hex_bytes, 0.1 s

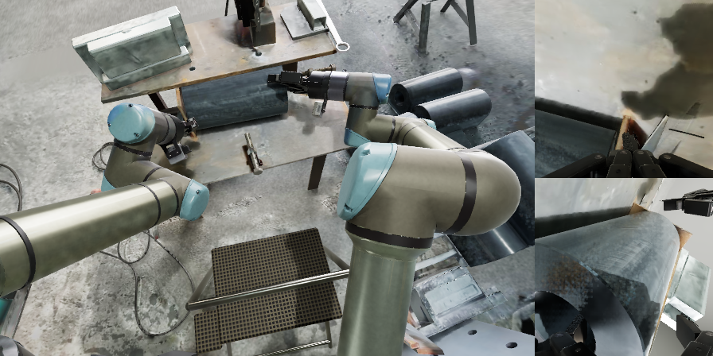R -15 599 621, -94 17 31, -31 -82 -48, 87. L -283 653 488, -1 84 54, -92 20 -33, 0. Camera 730, -5 89 45, 100 5 0

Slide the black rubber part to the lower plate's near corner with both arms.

800800800800800800231800800800800800800FFF
